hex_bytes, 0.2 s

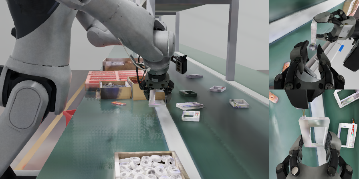R 80 248 1106, 6 79 61, 99 0 -11, 60. L 71 199 1177, -9 64 -76, -8 -77 -63, 19. Camera 309, 0 19 98, 100 0 0

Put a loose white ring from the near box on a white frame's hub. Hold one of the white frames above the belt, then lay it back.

8017F9804800800800D3B8087FA801800800800FFF
